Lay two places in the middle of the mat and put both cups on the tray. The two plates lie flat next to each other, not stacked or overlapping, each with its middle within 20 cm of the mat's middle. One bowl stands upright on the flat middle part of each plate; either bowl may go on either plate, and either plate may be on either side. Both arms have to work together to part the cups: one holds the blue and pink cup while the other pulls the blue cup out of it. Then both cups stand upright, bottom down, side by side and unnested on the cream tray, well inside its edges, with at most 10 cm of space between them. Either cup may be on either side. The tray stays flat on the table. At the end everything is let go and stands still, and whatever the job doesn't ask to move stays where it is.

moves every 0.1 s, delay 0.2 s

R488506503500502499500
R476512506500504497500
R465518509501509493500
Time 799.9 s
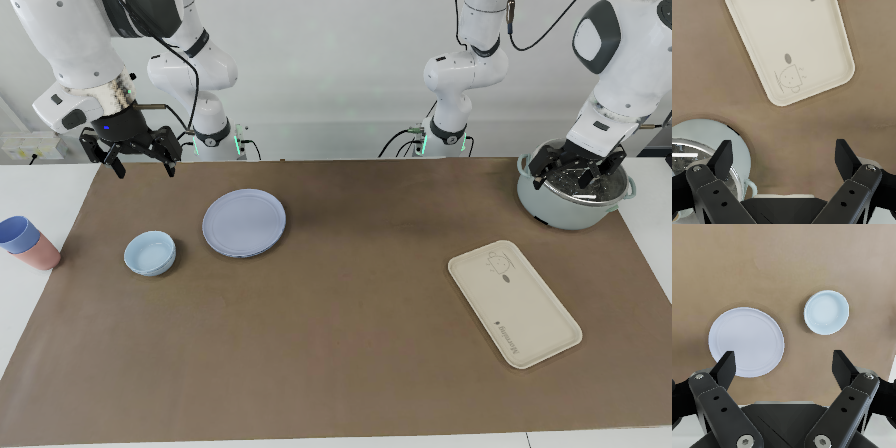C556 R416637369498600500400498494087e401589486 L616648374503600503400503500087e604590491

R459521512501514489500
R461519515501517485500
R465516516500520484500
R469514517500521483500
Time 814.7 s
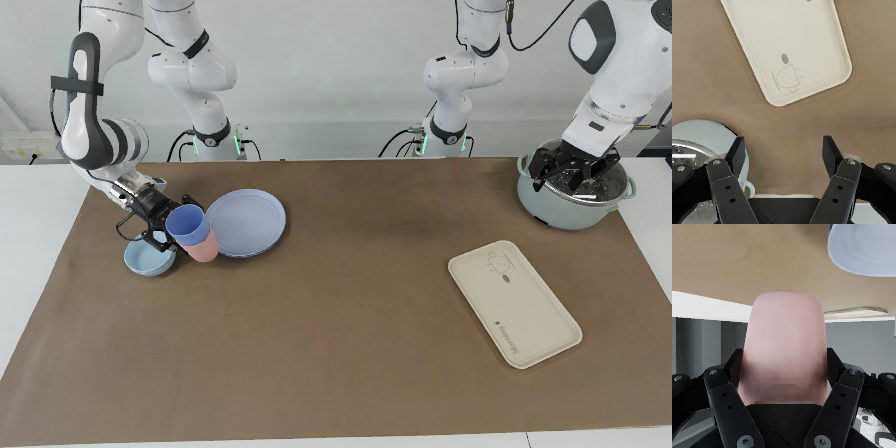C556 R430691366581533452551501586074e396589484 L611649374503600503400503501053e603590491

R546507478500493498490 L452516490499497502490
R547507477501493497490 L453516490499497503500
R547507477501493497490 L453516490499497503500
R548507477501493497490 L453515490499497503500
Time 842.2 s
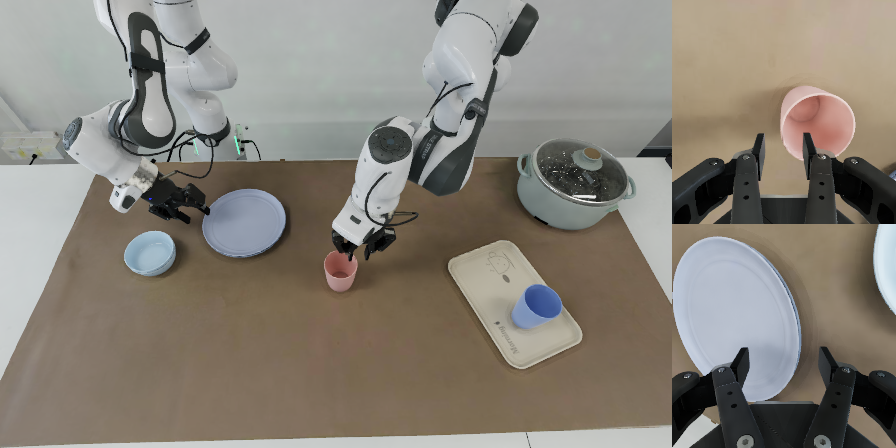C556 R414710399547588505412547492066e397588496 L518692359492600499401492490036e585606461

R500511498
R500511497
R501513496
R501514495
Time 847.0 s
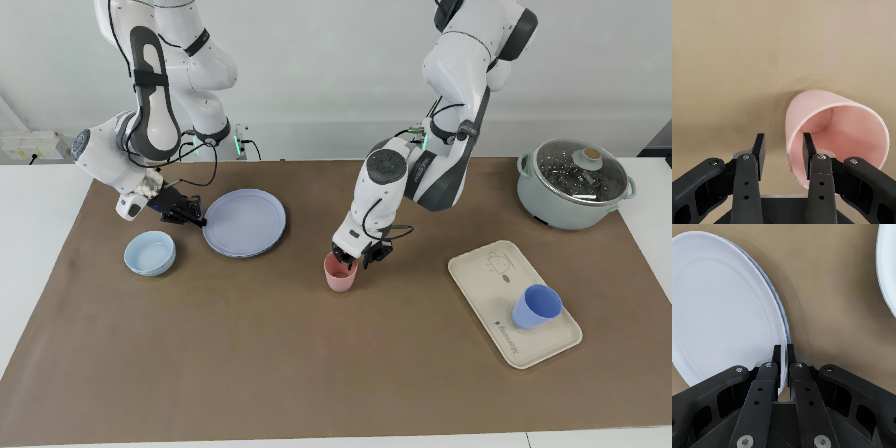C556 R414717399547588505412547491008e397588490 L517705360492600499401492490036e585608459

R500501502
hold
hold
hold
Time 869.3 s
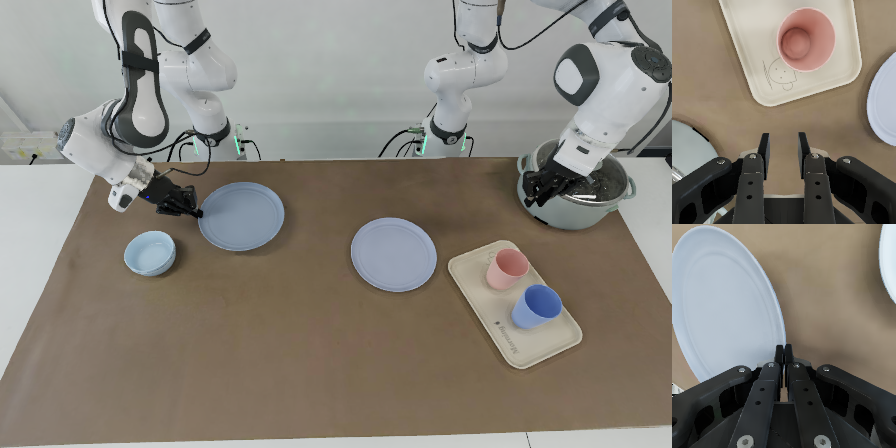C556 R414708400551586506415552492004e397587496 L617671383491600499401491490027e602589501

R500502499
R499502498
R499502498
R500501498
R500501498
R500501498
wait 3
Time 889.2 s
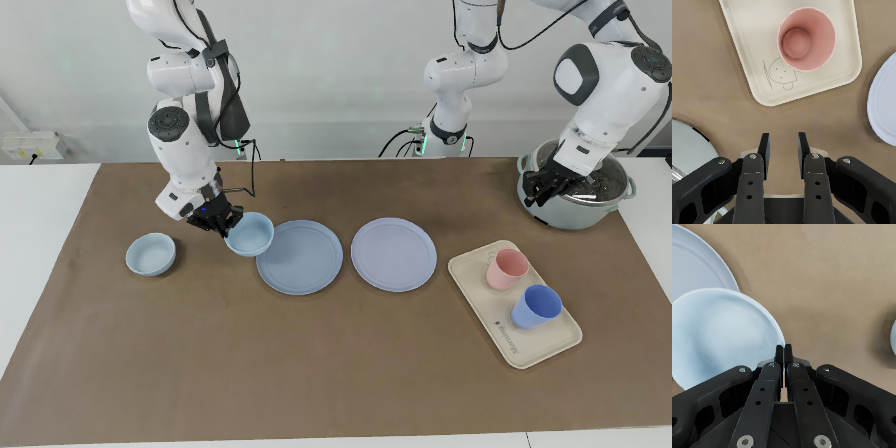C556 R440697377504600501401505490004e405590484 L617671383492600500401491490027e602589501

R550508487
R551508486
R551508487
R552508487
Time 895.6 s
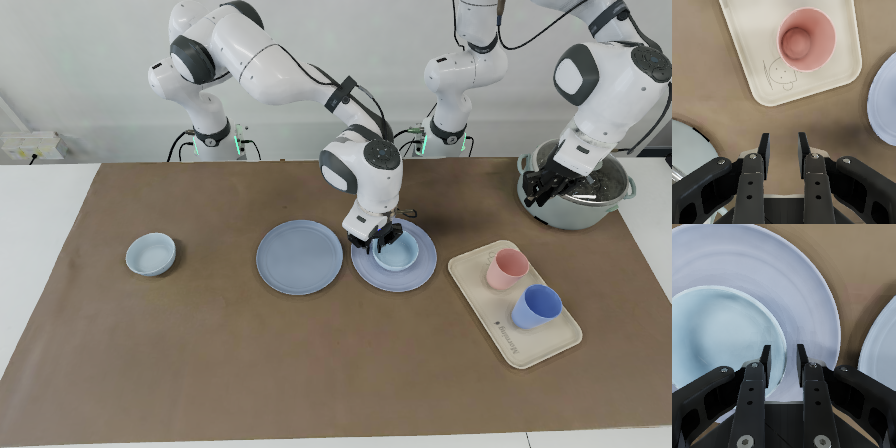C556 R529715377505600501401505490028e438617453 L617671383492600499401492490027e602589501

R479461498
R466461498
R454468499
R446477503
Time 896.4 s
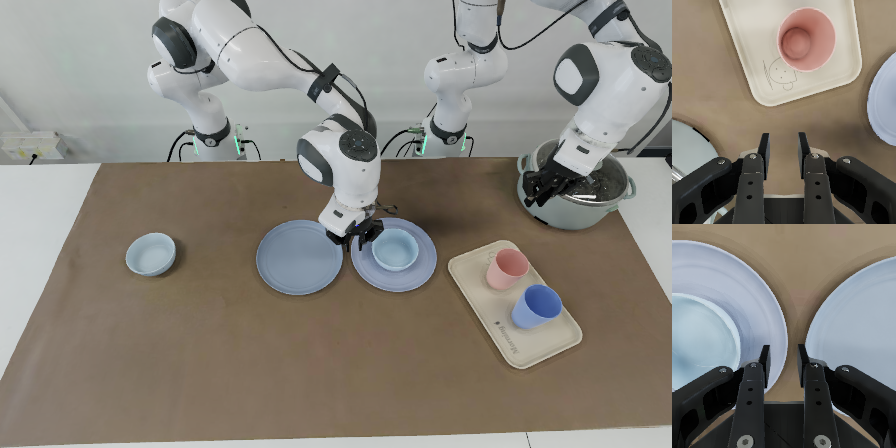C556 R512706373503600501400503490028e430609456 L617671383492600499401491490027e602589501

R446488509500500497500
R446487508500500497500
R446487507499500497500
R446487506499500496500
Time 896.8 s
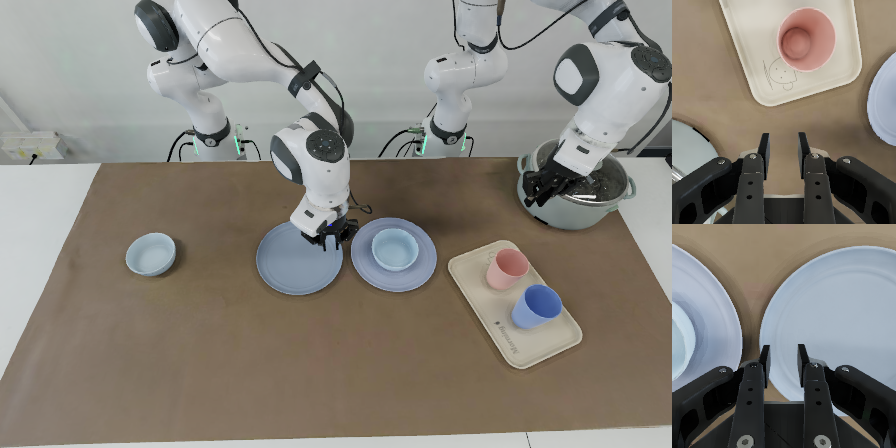C556 R498706374503600502401503490028e423603461 L617671383492600499401491490027e602589501

R446487506499500496500
R446487505499500497500
R446487505498500497500
R447487505498500497500
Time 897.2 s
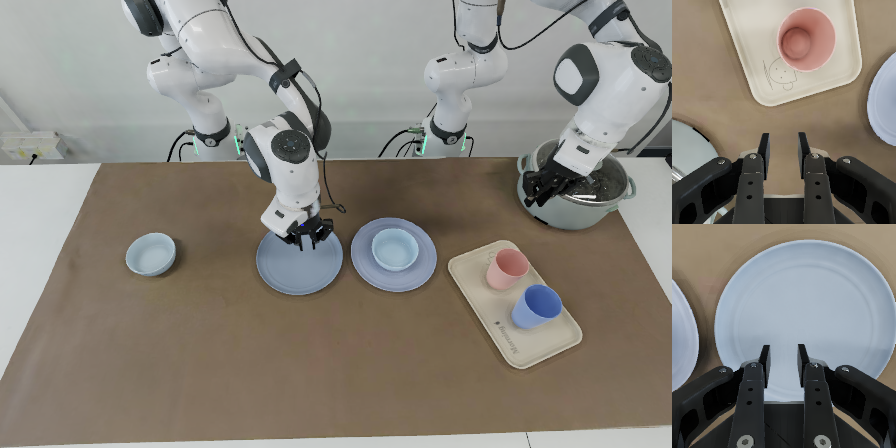C556 R483706374503600503401504490028e417599465 L617671383492600499401491490027e602589501

R447488505498501496500
R447487505498501496500
R447487505498501496500
R448487505498501496500
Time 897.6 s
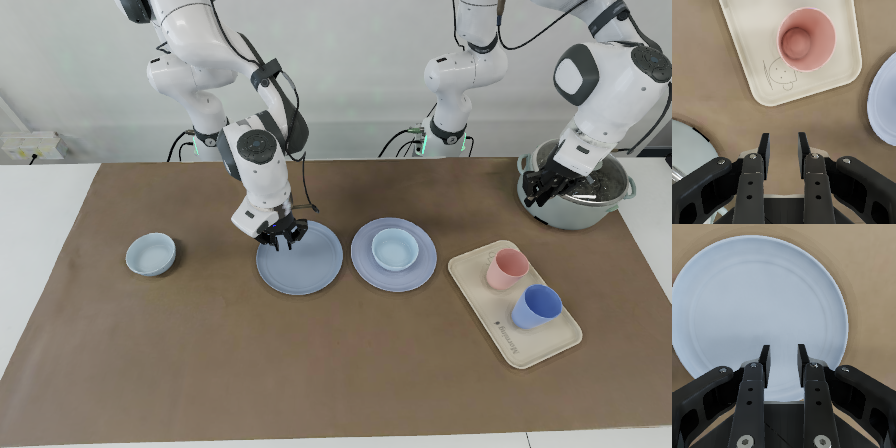C556 R469705373504600502401504490028e413595469 L617671383492600499401491490027e602589501

R448487505498501496500
R449487505498500496500
R449487505498500496500
R450487504498501496500
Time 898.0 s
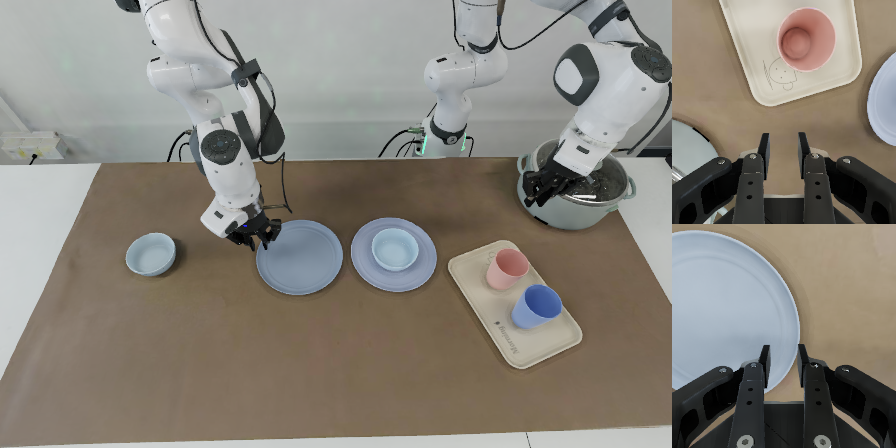C556 R454705373504600503401504490028e409593473 L617671383492600499401491490027e602589501

R450487504498501496500
R450487504498501496500
R451487504498501496500
R451486504497501496500
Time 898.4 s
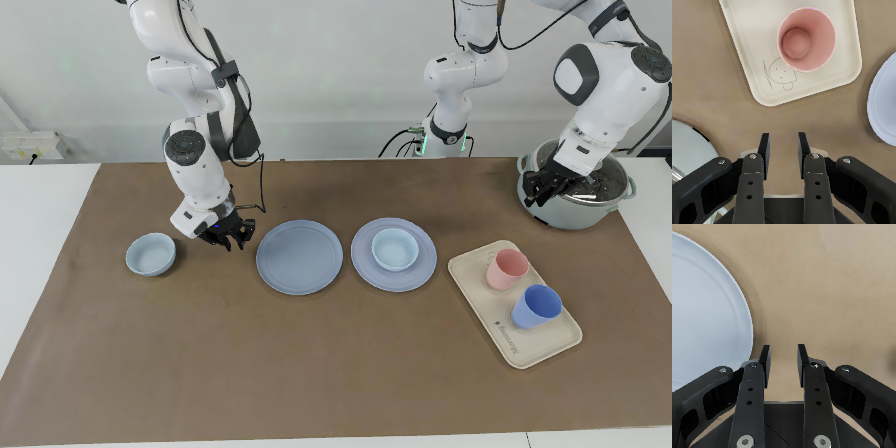C556 R439705373504600503401504490028e406592476 L617671383492600499401491490027e602589501

R451486504497501496500
R452486505497500496500
R452487505497500496500
R452487505498501496500
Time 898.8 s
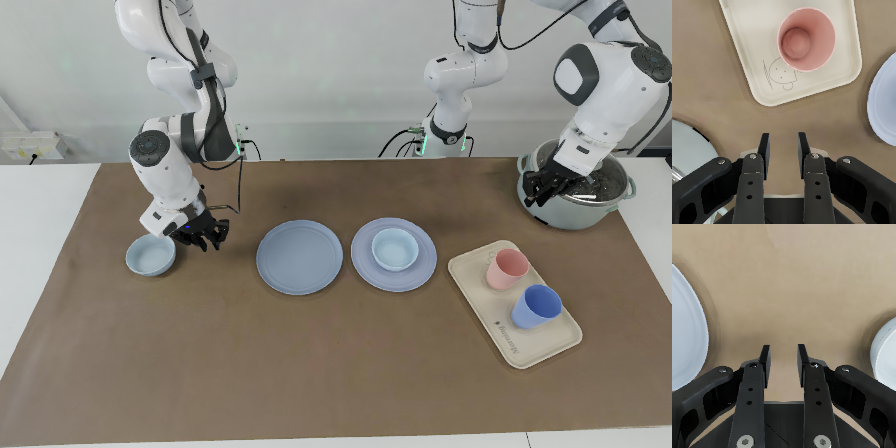C556 R424705372504600503401504490028e403591478 L617671383492600499401491490027e602589501

R452487504498501496500
R453487504498501496500
R453487505498501495500
R454487506498500495500
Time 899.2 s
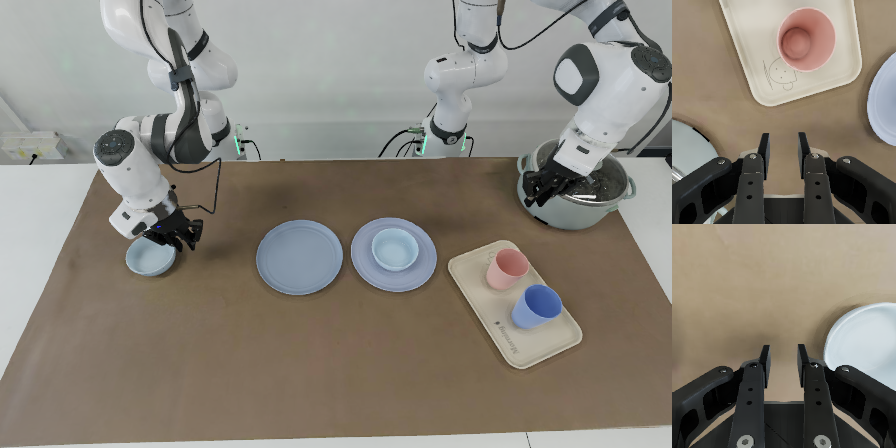C556 R409704371504600503401505490028e400591479 L617671383492600499401491490027e602589501

R454486506498500496500
R454486506498500496500
R455487505498501496500
R455487505498501496500
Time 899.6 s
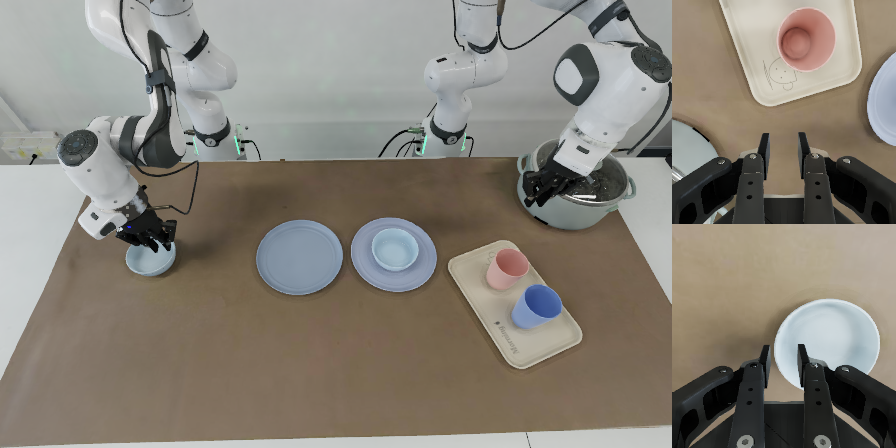C556 R392704371505600503401505490028e398591479 L617671383492600499401491490027e602589501

R469487504498501496500
R472488502498500496500
R476490501499500496500
R476491499499500496500
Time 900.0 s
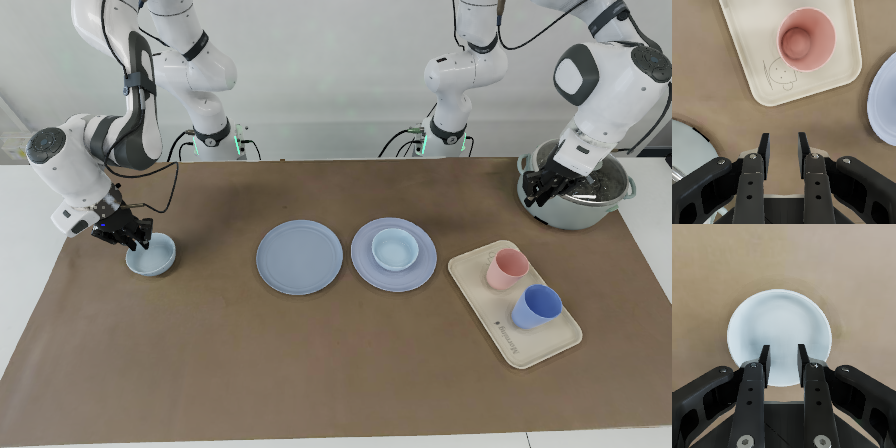C556 R382704372505600502401505490028e396591479 L617671383492600499401491490027e602589501

R480491498499501496500
R483494496498501496500
R487496495498501496500
R488498495498500496500
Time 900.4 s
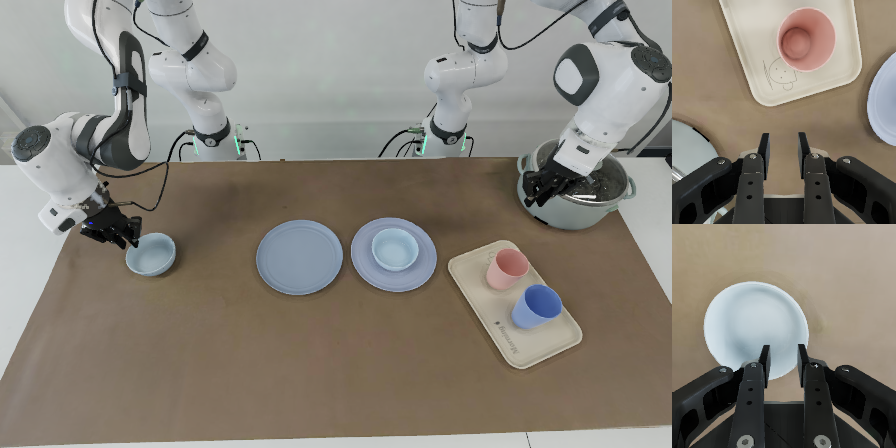C556 R376704373505600502401505490028e395591479 L617671383492600499401491490027e602589501

R489499494498500496500
R489499493498500496500
R488499492498501497500
R488499491497501497500
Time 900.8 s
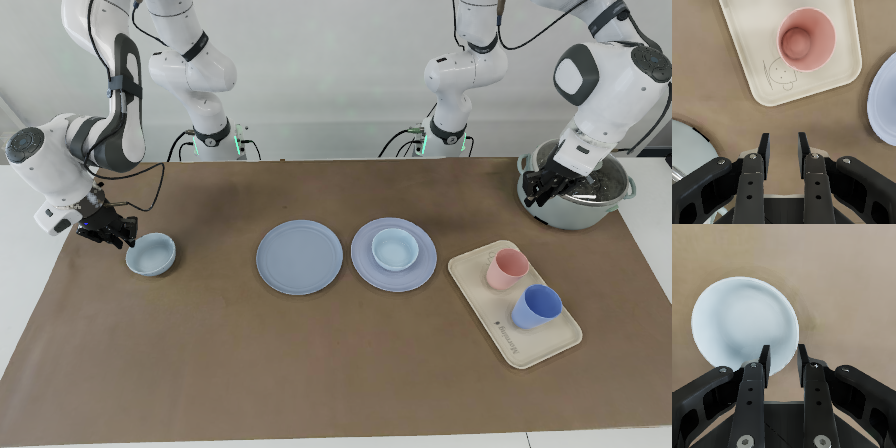C556 R374706374506600504401506489028e394591479 L617671383492600499401491490027e602589501

R489498490497501497500
R492496491497501497500
R494494491497501497500
R495492491497501497500
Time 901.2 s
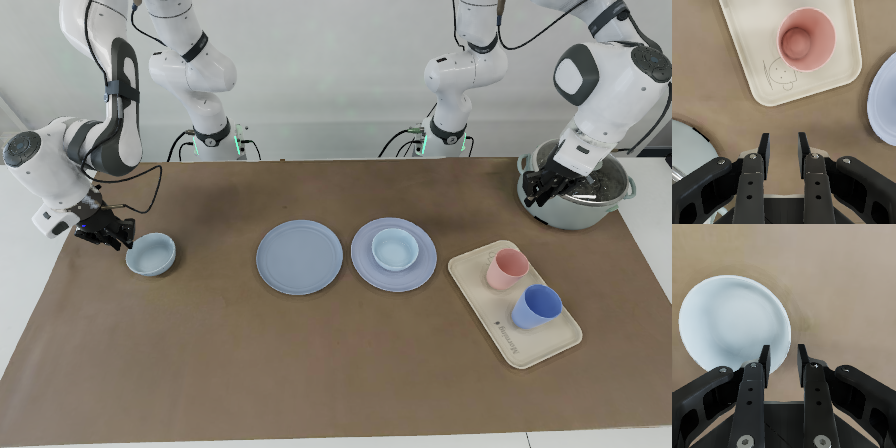C556 R372708374506600504401506490028e394591477 L617671383491600499401491490027e602589501

R496492491497500497500
R496492491497500497500
R496493493497500498500
R497496496
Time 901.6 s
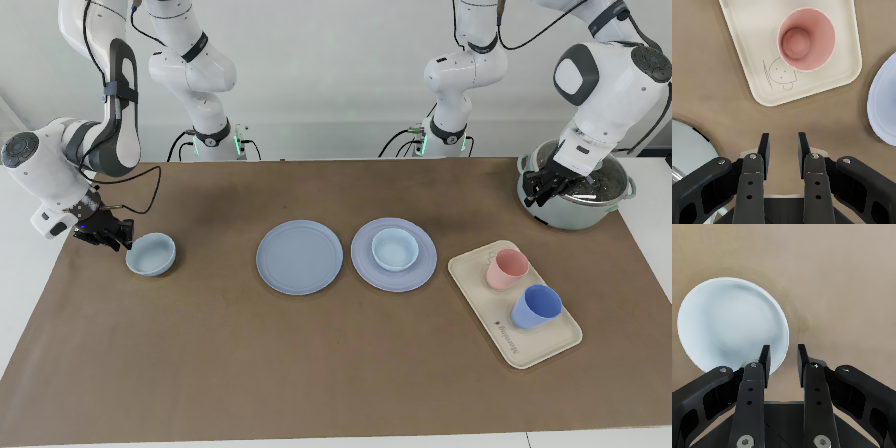C556 R371707373507600503401508490028e394591477 L617671383491600499401491490027e602589501

R499498498
hold
R502500500
R502501500
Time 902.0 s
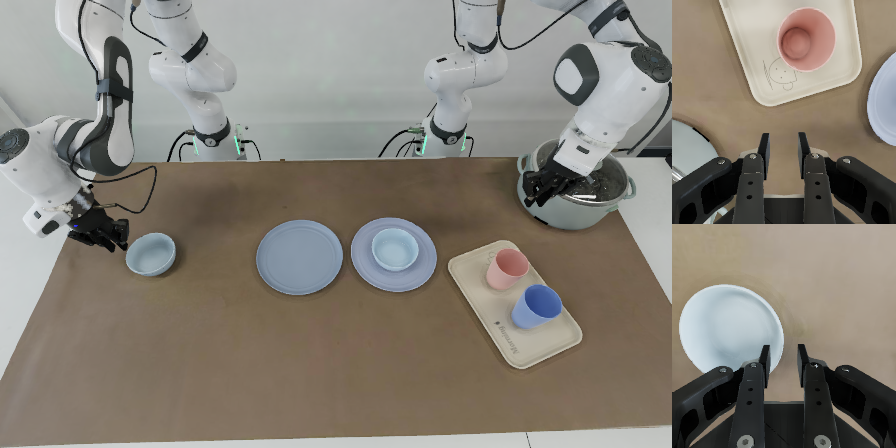C556 R370706372508600501401508490028e393591477 L617671383491600499401491490027e602589501

R502501500
R502501500
R502501501
hold
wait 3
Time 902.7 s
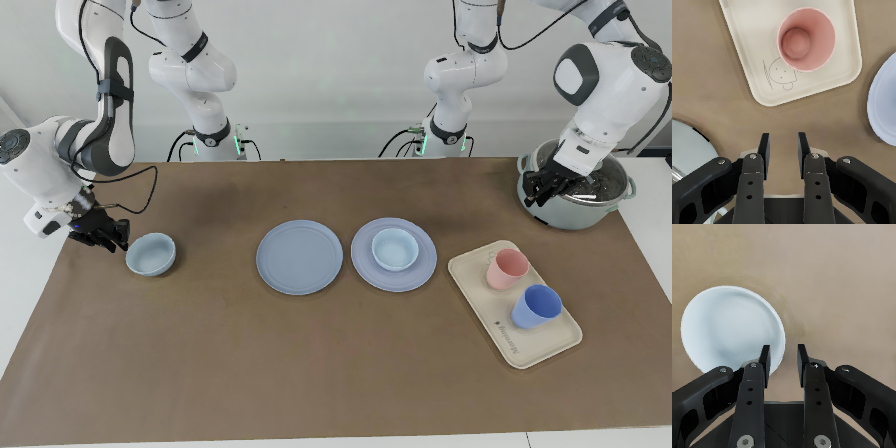C556 R371706372508600501401508489028e393592476 L617671383491600499401491490027e602589501

R501509501
R502518501
R502524502
R503527502
R503522503
R502516502
R502508502
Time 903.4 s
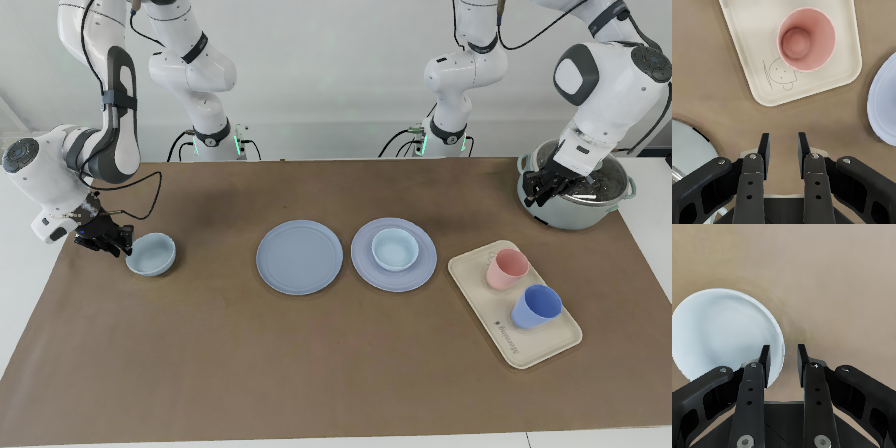C556 R371713371508600501401508490028e393593474 L617671383491600499401491490027e602589501

R502503502
R502500503
R502499503
R502499503
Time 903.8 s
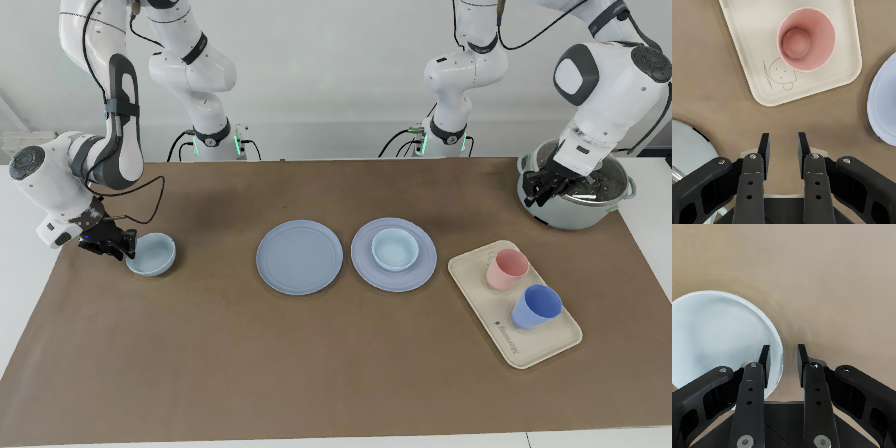C556 R371716371508600501401508490028e393593472 L617671383491600499401491490027e602589501

R502499503
R502498502
R501498502
R501497502
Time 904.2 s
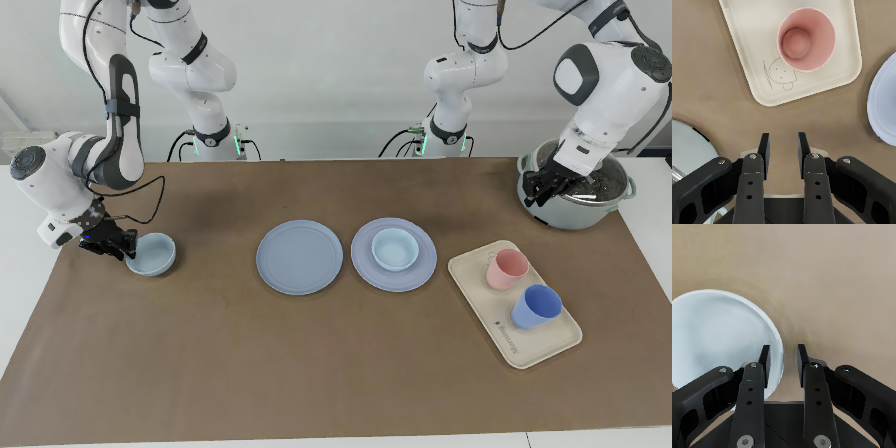C556 R371716372508600501401508490028e393593472 L617671383491600499401491490027e602589501

R500497502
R500497502500501499472
R500498502500501499472
R500498501500500500473
R499499501501500500488
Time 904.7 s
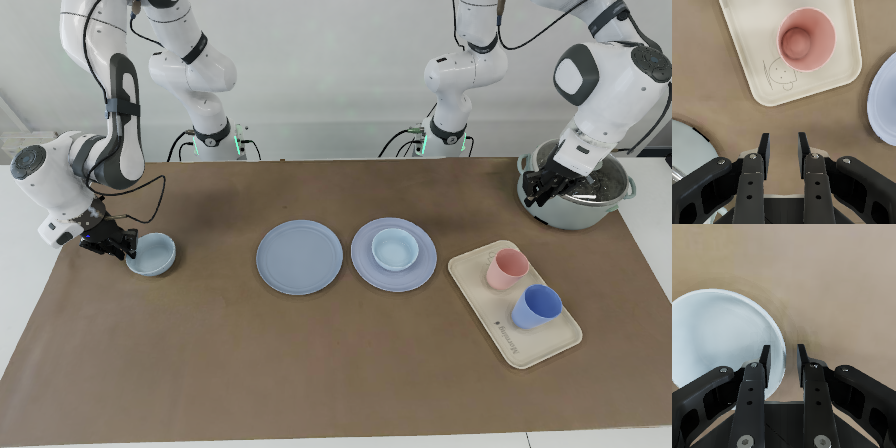C556 R372716372509600501401509490012e393593473 L617671383491600499401491490027e602589501

R499500501501500500495
R499500501501500500495
R499500501501500500495
hold
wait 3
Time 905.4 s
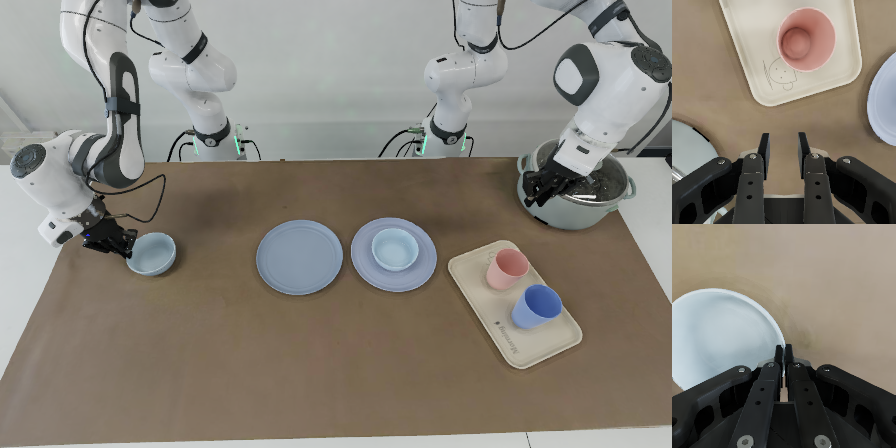C556 R372715372509600501401509490005e393593473 L617671383491600499401491490027e602589501

R499490499
R499481499
R499466498
R498453497
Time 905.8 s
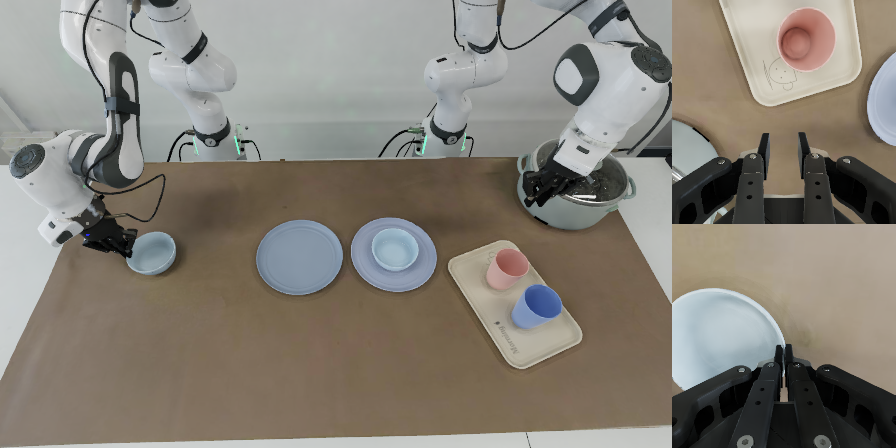C556 R372715373509600502401509490005e393592474 L617671383491600499401491490027e602589501

R498461497
R497475497
R496490498
R495500498
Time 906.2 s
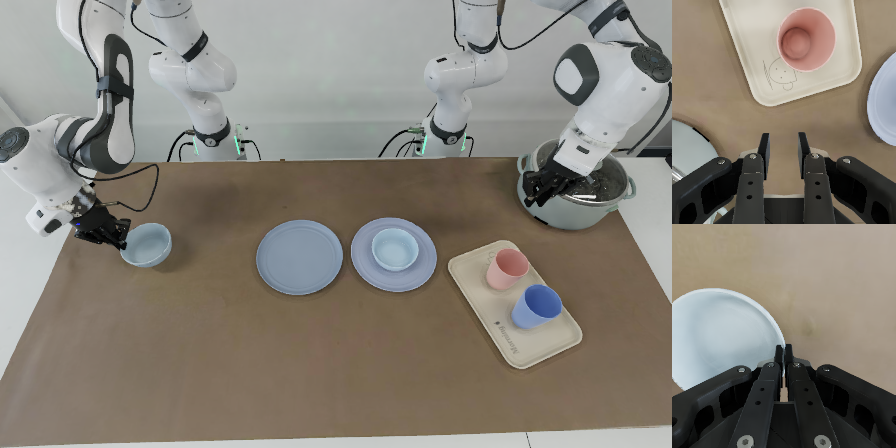C556 R373703373511599501401511489005e394591478 L617671383491600499401491490027e602589501

R495503498
R495503498
R496503497
R497502497
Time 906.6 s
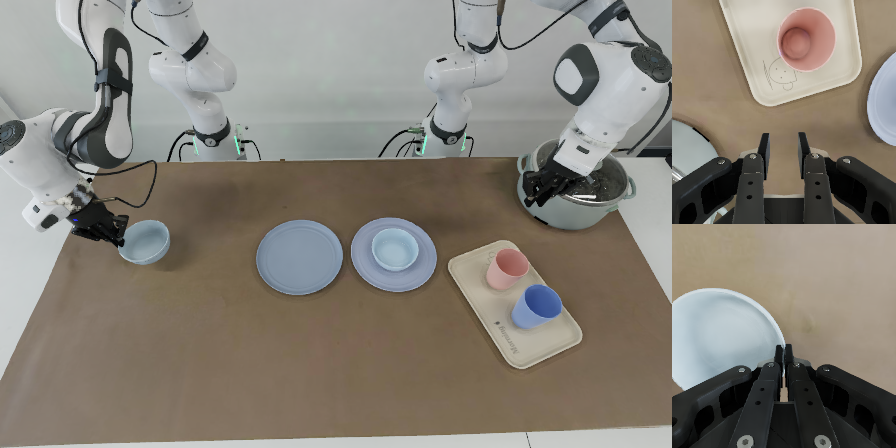C556 R372702373510599501401510489005e394591480 L617671383491600499401491490027e602589501

R498502497
R499502496
R500501496
R500500496
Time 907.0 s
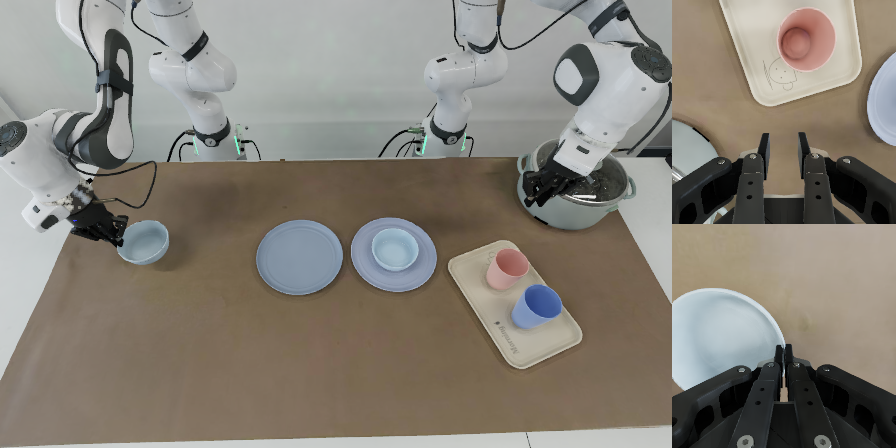C556 R371703373509600501401509490004e394591479 L617671383491600499401491490027e602589501

R500500498
hold
hold
hold
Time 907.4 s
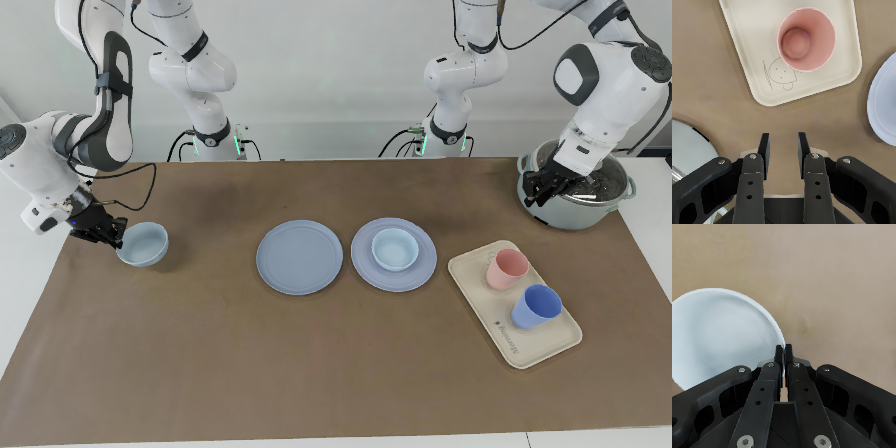C556 R371703372509600501401509490004e394591478 L617671383491600499401491490027e602589501

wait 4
R515499501
R528499501
R541498502
R548498504
R549498506
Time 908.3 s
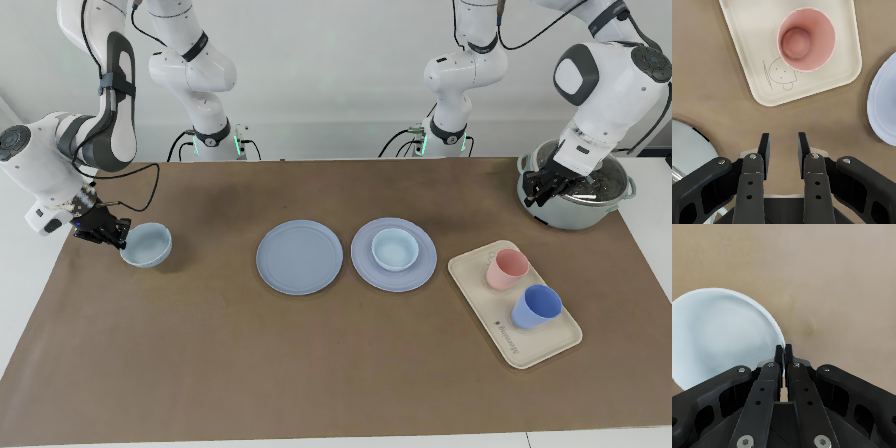C556 R377703371509600502401509490004e395591478 L617671383491600499401491490027e602589501

R548497509
R546497511
R546496512
R545497512
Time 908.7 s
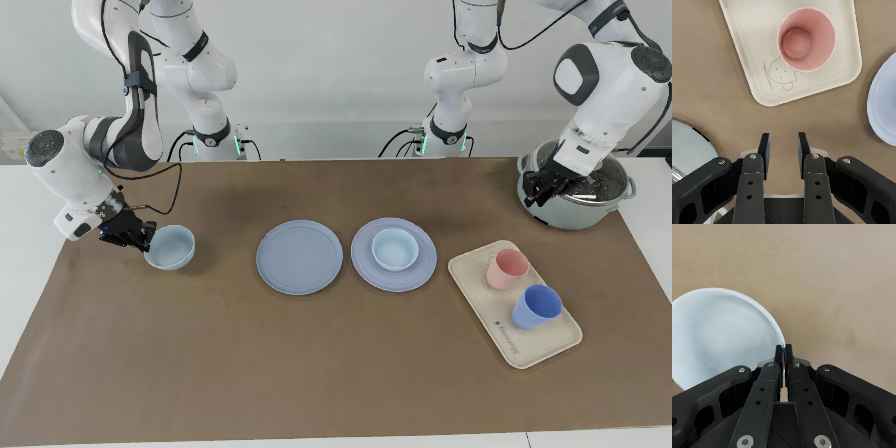C556 R392703370509600503401509490004e397591478 L617671383491600499401491490027e602589501

R545497511
R545497511
R545498510
R545498509497500500495
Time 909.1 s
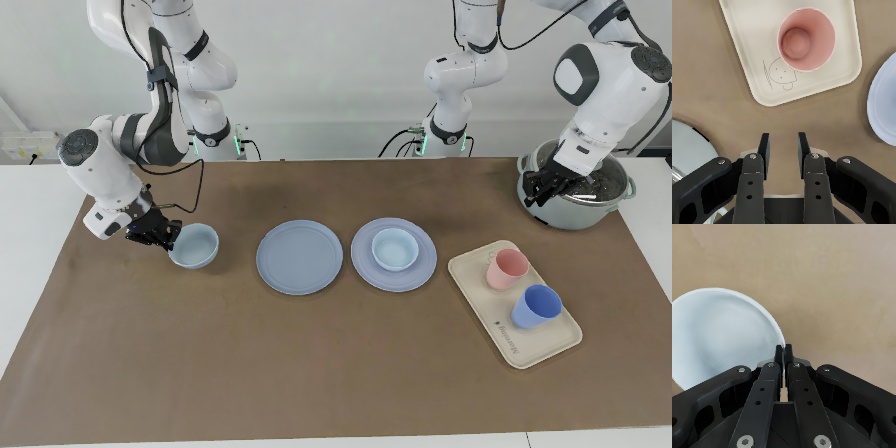C556 R407703371509600504401509490004e400591479 L617671383491600499401491490027e602589501

R544498508497500500495
R544498508497501500495
R544498507497501500495
R544498506497501500495
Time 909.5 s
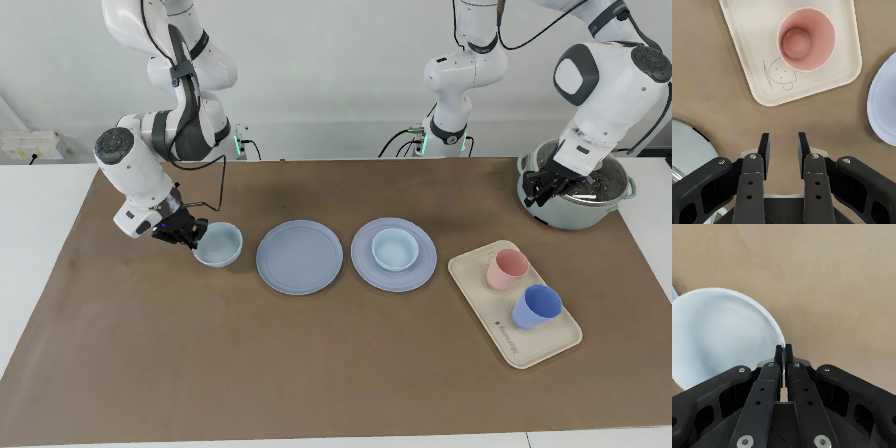C556 R421702372509600504401509490004e402591480 L617671383491600499401491490027e602589501

R544498505
R544498504
R544498502
R544498499
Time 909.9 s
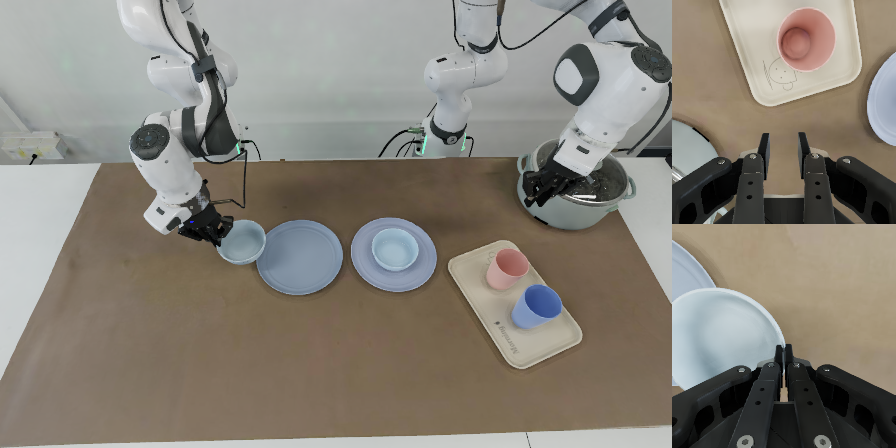C556 R435702374509600503401509490004e404591480 L617671383491600499401491490027e602589501

R545499497
R546502495
R547505494
R546511493
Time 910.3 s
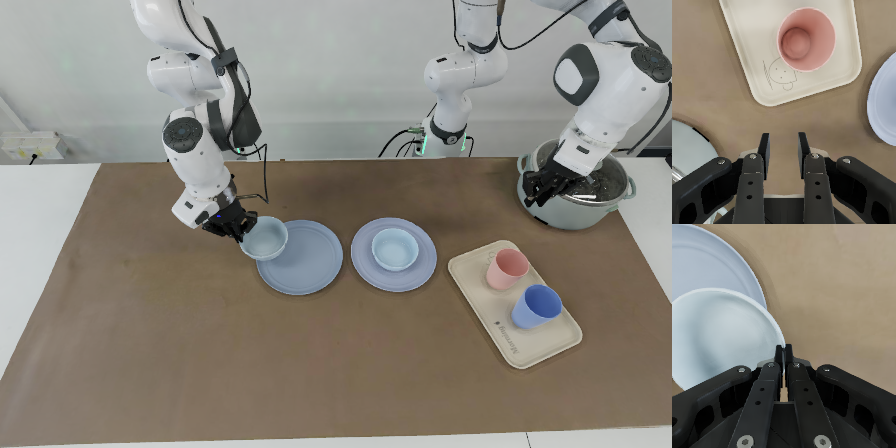C556 R449700376508600502401508490004e407591479 L617671383491600499401491490027e602589501

R542515493
R532514493
R523518492
R515519492
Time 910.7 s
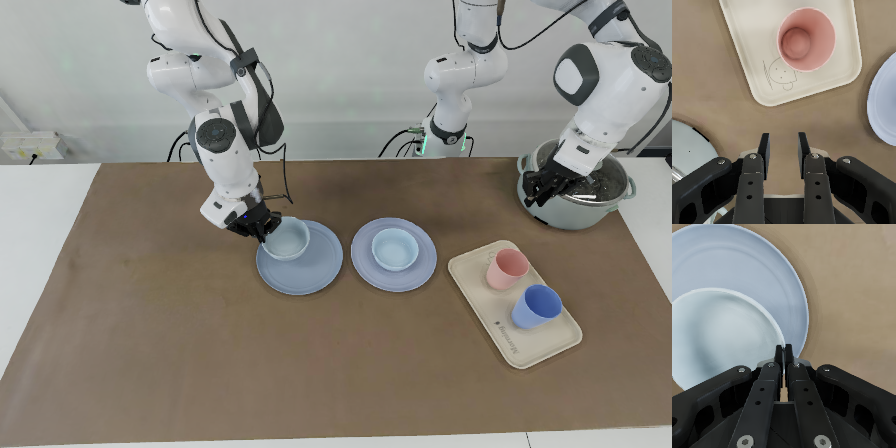C556 R462703376508600502401508490004e409592476 L617671383491600499401491490027e602589501

R511520493
R509519494
R509516495
R507514495
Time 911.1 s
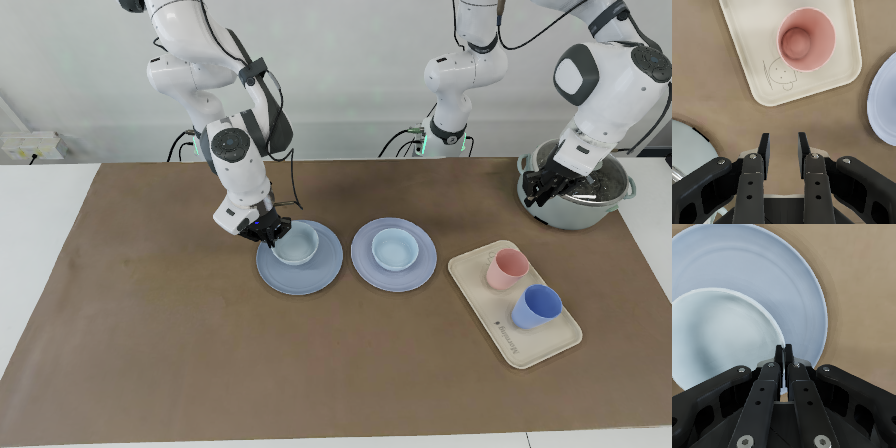C556 R465708376508600503401508490004e411594472 L617671383491600499401491490027e602589501

R505512495
R504512495
R503512496
R503511496
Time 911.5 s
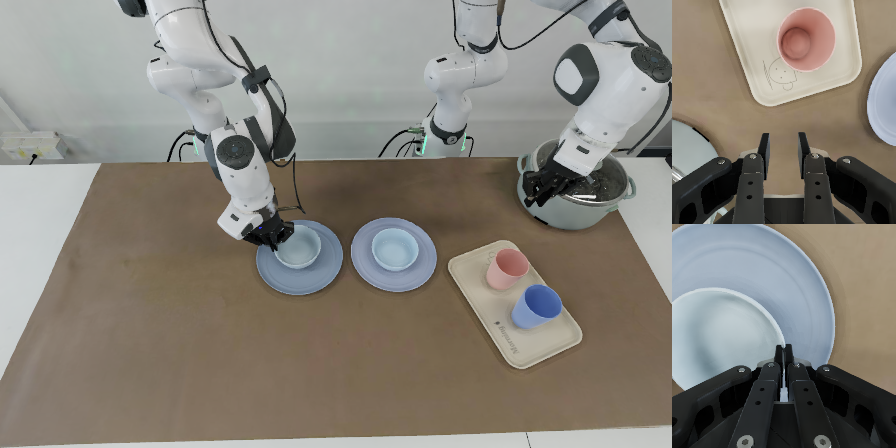C556 R466711375508600503401508490004e412595470 L617671383491600499401491490027e602589501

R503508497
R502506497
R502504498
R502503498
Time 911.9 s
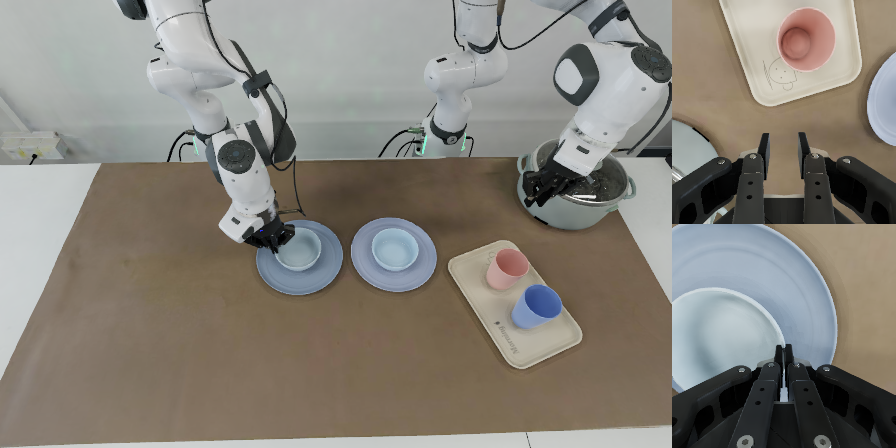C556 R466713375508600503401509490004e412595469 L617671383491600499401491490027e602589501

R502503498
R501504499
R500504500
R499503501
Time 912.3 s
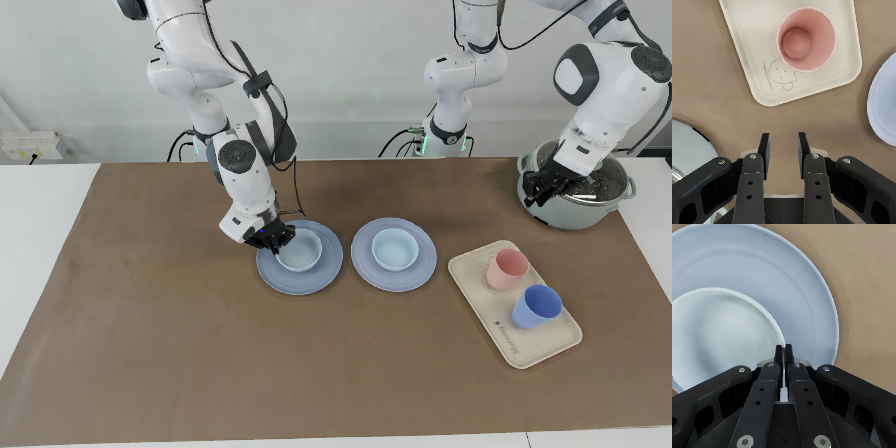C556 R467713374509600502401509490004e412595469 L617671383491600499401491490027e602589501

R498502501
R498500501
hold
R499499500
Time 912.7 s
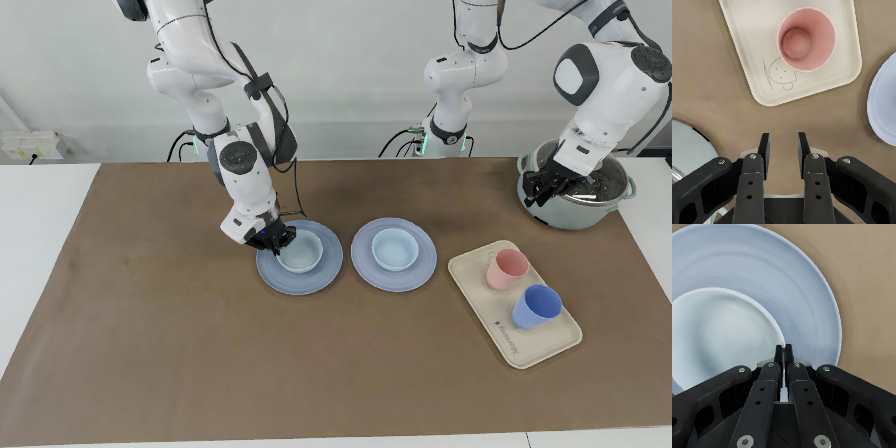C556 R467714374509600501401509490004e412596469 L617671383491600499401491490027e602589501

R499498500
R499498500
R499498500
R499498500
R499498500
R499498500
R499498500
R499498501
hold
R500499501
R500499502
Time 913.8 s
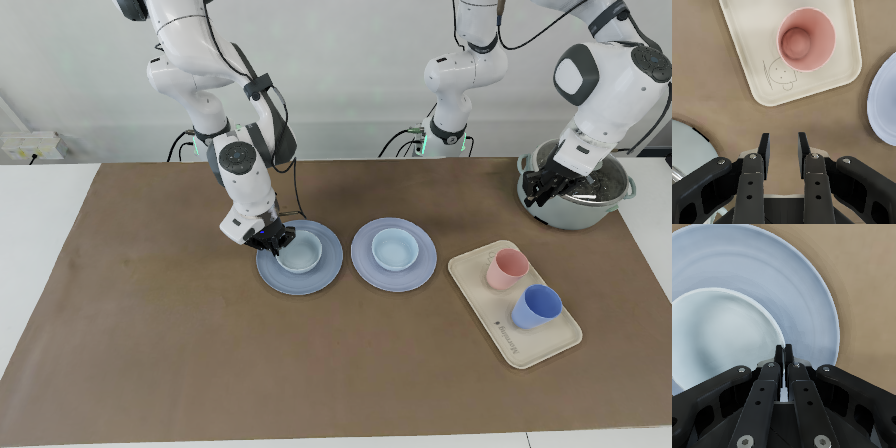C556 R467714374509600501401509490004e412596469 L617671383491600499401491490027e602589501

R500499502
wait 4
R500500501500500500523
R500499501500500500523
R500497500500500500523
R500496500500500500513
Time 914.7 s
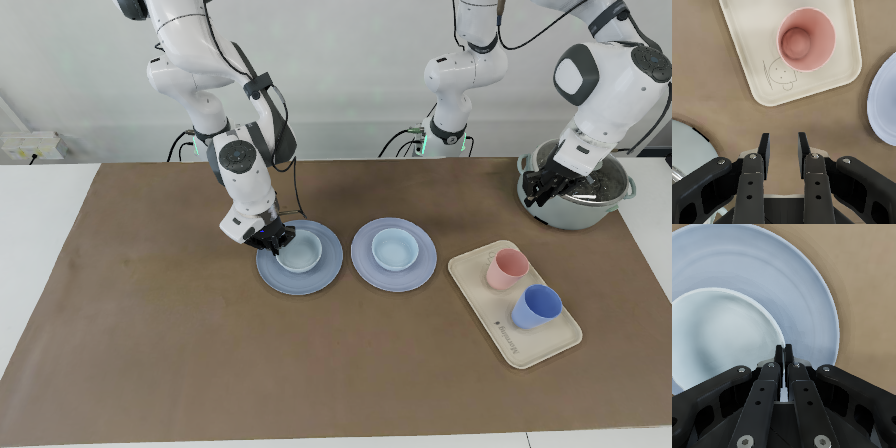C556 R467714374509600501401509490015e412595469 L617671383491600499401491490027e602589501

R499486501
R498476502
R494468507
R492462512
